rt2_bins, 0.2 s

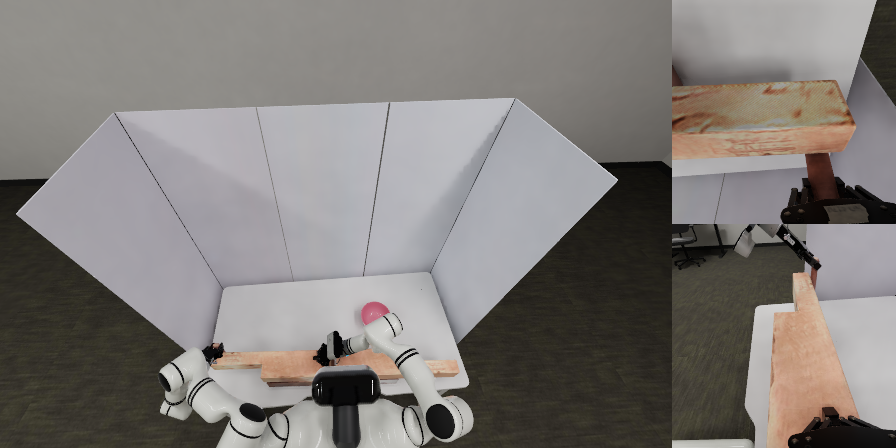R 281 93 157, 1 72 -70, 100 -2 0, 0. L 341 514 183, 75 -2 -66, 3 100 0, 30. Camera -77 34 1421, 66 -4 -75, -5 -100 1

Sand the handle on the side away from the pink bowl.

0 128 128 128 128 128 128 255 128 118 128 127 128 128 255
